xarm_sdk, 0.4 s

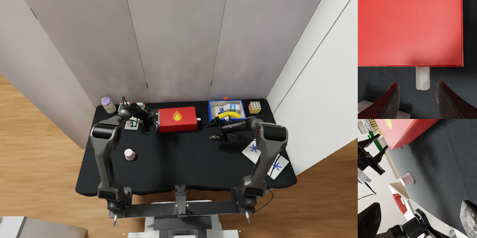R 311 -160 137, 8 89 -45, -36 -39 -84, 80. L 432 154 84, 28 -36 -89, -96 -4 -28, 37. Camera -199 -4 1042, 55 1 -83, -3 -100 -3
right.set_servo_cartesian([311.0, -159.6, 137.2, -118.0, 17.0, -13.9])
right.set_gripper_position(678)
left.set_servo_cartesian([432.0, 154.0, 83.9, -162.6, -20.9, -93.8])
left.set_gripper_position(317)

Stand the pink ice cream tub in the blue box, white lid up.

right.set_servo_cartesian([311.3, -159.6, 137.4, -117.9, 17.0, -14.0])
right.set_gripper_position(679)
left.set_servo_cartesian([379.5, 183.2, 120.0, -164.6, -10.8, -97.9])
left.set_gripper_position(621)
